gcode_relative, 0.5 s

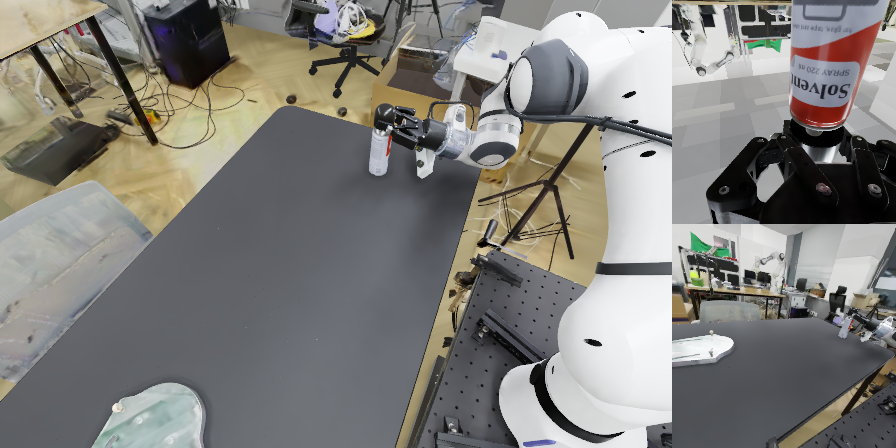R 527 -428 177, 88 39 28, -41 91 2, 52. Camera 247 281 722, 30 -53 -79, -87 -50 0

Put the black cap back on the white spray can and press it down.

G91 G1 X0.2 Y0.1 Z-12.9 A0.0 B0.0 C0.0 S12.0
